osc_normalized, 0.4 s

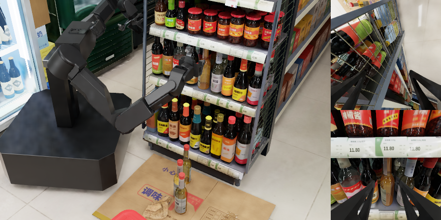R 571 -28 665, 45 89 1, 89 -45 0, 57. L 264 296 662, 55 -1 -83, -58 72 -39, 99. Camera 582 -1615 1467, -8 82 -56, 99 10 0

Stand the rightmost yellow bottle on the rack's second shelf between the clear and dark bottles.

[-0.056, -0.110, 0.002, -0.011, -0.019, 0.011, -0.16, 0.000, 0.000, 0.000, 0.000, 0.000, 0.000, -0.99]
